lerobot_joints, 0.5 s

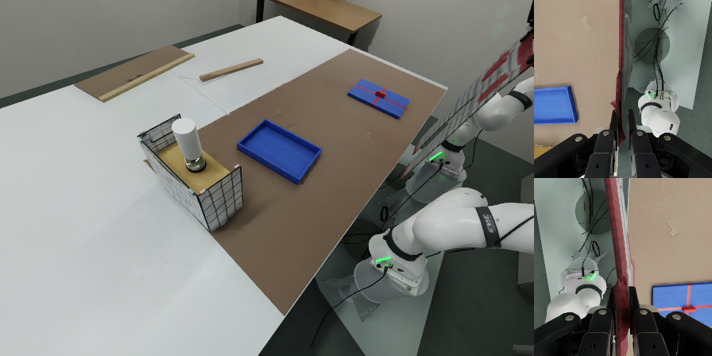R joints 21 -30 22 -85 12 58 -45, 132 -107 530, 4 0 -100, 100 3 4, 12. L joints -18 -39 -24 -88 -14 58 44, 112 126 539, 11 -2 -99, -99 -4 -11, 12. Camera 264 981 717, 32 -49 -81, -74 -66 11
{"right_j1.pos": 20.9, "right_j2.pos": -30.4, "right_j3.pos": 22.0, "right_j4.pos": -85.5, "right_j5.pos": 12.4, "right_j6.pos": 58.4, "right_j7.pos": -44.7, "right_grip.pos": 14, "left_j1.pos": -17.8, "left_j2.pos": -38.7, "left_j3.pos": -24.0, "left_j4.pos": -88.4, "left_j5.pos": -13.5, "left_j6.pos": 57.9, "left_j7.pos": 44.1, "left_grip.pos": 14}

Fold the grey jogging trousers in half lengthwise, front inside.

{"right_j1.pos": 21.6, "right_j2.pos": -31.5, "right_j3.pos": 21.8, "right_j4.pos": -85.9, "right_j5.pos": 14.6, "right_j6.pos": 56.2, "right_j7.pos": -43.5, "right_grip.pos": 0, "left_j1.pos": -18.2, "left_j2.pos": -38.9, "left_j3.pos": -24.5, "left_j4.pos": -88.2, "left_j5.pos": -14.3, "left_j6.pos": 55.3, "left_j7.pos": 42.7, "left_grip.pos": 0}
